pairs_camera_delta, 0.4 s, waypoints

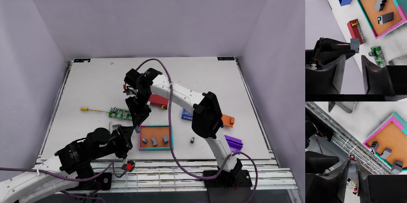R -74 98 820, -39 71 59, 77 -10 63, 15. L -93 131 781, 74 -10 66, -41 72 57, 34. Camera 881, -2 -56 -83

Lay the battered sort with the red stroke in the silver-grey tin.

R: position x=-2 y=-2 z=-1 rotation rx=-0.2 ry=-1.8 rz=+0.2 grip=-15 | L: position x=+14 y=-5 z=+9 rotation rx=+1.0 ry=+1.8 rz=+0.1 grip=+1
